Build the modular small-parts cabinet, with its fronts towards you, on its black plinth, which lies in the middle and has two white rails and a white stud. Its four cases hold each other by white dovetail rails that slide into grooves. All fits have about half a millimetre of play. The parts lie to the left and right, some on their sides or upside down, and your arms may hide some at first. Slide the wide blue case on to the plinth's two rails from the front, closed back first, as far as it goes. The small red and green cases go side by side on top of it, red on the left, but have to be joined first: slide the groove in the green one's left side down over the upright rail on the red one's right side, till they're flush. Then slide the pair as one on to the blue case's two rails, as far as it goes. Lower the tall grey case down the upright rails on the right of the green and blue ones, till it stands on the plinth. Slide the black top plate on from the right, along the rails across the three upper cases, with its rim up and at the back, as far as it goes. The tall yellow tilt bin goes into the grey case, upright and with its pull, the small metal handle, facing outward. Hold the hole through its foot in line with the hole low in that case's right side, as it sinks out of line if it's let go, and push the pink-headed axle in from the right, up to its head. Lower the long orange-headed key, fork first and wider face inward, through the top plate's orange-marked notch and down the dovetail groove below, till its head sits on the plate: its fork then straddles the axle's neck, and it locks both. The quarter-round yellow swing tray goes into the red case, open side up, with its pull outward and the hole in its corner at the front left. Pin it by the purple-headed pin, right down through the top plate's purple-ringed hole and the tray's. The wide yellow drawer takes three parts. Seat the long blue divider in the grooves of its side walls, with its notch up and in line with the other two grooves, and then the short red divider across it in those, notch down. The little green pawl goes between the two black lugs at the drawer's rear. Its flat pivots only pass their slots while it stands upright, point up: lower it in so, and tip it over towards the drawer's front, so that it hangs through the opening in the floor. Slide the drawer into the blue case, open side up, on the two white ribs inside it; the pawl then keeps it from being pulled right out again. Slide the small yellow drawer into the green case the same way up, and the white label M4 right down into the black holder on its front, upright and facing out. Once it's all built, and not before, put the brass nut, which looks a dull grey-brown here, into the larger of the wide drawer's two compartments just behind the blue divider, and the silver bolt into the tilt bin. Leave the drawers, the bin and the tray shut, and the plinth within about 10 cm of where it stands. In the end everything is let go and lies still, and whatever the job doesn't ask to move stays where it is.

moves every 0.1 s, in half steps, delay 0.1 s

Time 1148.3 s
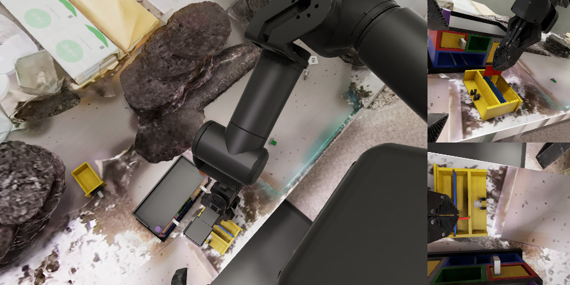C572 R498720270485597479419500559002e544603333 L489714239499547588549577460108e458614144

L494508494500494492500
L497508494498492487500
L496510493500492486500
L496510493500494486500
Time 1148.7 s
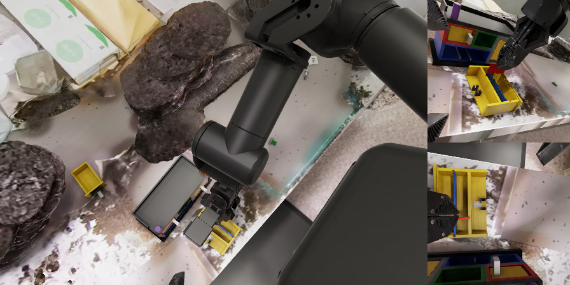C572 R498720270485597479419500559002e545603333 L489716237499547588557572462108e458614144

L494510492500494489500
Re509510503 L494504497500496494500
Re509510503 L497502500
R501498496
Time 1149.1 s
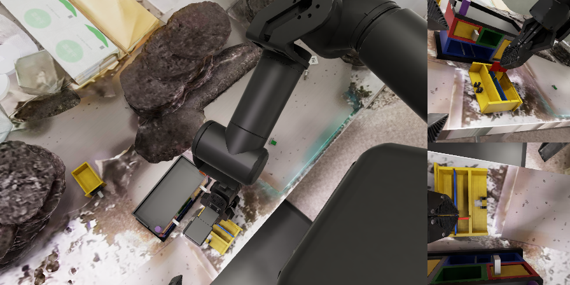C572 R498720270485597479419500559003e545603333 L488717236499548588562569463108e458615144

R501498496
L497500503
L497500503
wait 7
R500502500501502499498
R500506500
